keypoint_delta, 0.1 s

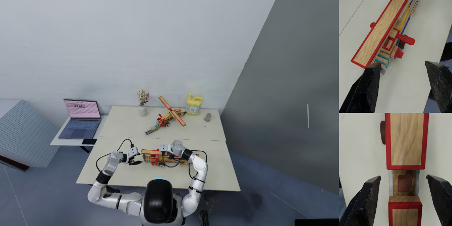R 0 897 367, -26 97 3, 9 0 100, 51. L -198 824 315, 66 70 26, 38 -1 -93, 51. Camera 1066, 0 76 65, 100 1 0

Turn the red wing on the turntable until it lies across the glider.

R504478500499499494500499503 L500500500502500496499500504
